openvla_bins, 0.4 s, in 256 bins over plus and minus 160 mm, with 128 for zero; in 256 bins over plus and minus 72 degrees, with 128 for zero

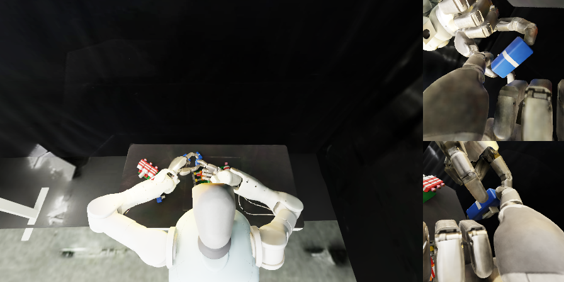R -79 135 1224, -93 -37 -1, 17 -41 -90, 57, tips -44 -62 206, -40 -130 205, -18 -76 102, 2 -77 94, 20 -85 82. L -82 121 1213, 86 5 50, -17 -91 38, 38, tips -49 76 197, -48 123 198, -20 77 100, 0 79 94, 18 86 83. Camera 1366, 1 -54 -84

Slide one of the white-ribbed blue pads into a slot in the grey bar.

128 128 128 128 128 128 34 128 128 128 128 128 128 128 128 128 128 128 128 128 128 128 128 128 128 128 128 127 0 130 132 127 130 124 127 128 128 128 128 128 128 128 128 128
